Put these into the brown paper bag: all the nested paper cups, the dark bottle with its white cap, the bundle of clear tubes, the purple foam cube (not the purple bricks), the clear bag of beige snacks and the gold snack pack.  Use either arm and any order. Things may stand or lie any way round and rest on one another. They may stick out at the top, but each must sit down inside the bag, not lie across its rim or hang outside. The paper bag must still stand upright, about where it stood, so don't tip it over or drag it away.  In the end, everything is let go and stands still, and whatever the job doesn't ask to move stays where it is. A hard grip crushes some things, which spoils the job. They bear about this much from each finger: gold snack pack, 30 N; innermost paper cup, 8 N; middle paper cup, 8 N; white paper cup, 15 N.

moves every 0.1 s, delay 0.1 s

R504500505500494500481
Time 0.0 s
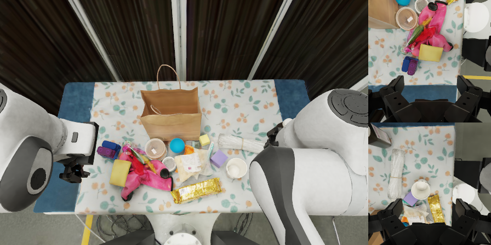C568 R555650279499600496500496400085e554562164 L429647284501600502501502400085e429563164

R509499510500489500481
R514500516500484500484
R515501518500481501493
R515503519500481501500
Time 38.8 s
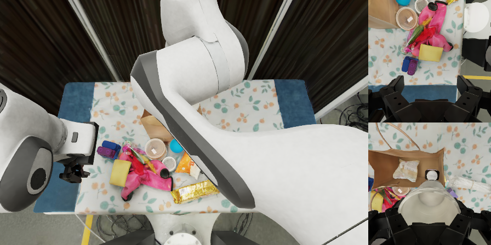C568 R498634325500600501600500505070e548556216 L429647284501600502501502400085e429563164

R480504518499501501500
R472508524
R482506515
R491513509500501499500
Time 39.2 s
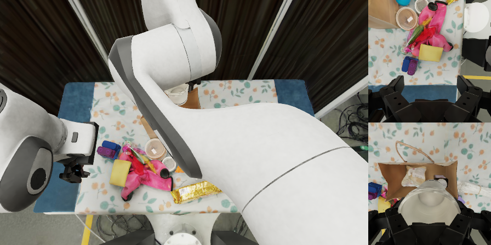C568 R489637333500600500600500504070e538559223 L429647284501600502501502400085e429563164

R494522506
R493536506
R495540504
R500535501
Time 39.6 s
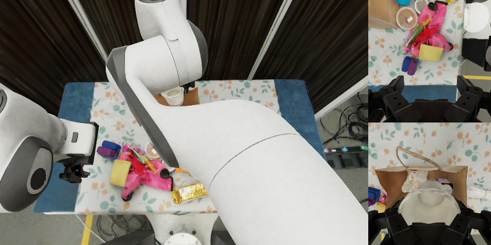C568 R486647335501600500600499503070e532562226 L429647284501600502501502400085e429563164

R501519500
R499522500
R498528501
R500539501
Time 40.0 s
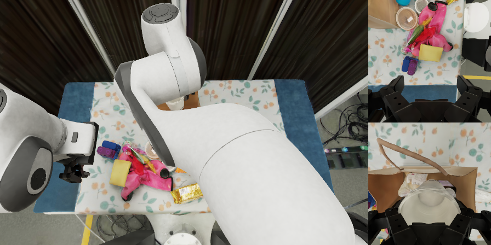C568 R487657335501600500600499503070e530563228 L429647284501600502501502400085e429563164

R500529502
R499524501
R499526501e497505510
R500539501e494508513
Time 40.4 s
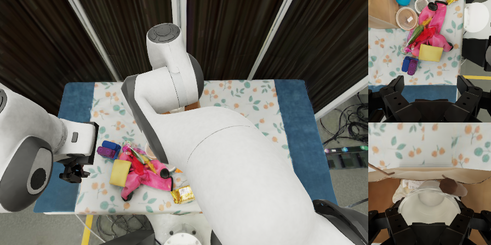C568 R487669336501600500600499503070e527565230 L429647284501600502501502400085e429563164

R500529501
R499524501
R498526500
R500539501
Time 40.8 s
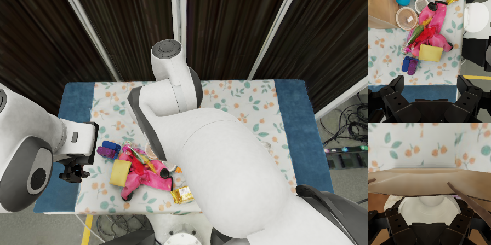C568 R487682336501600500600499503070e524568234 L429647284501600502501502400085e429563164

R499527501
R498517500
R499515500
R500521500
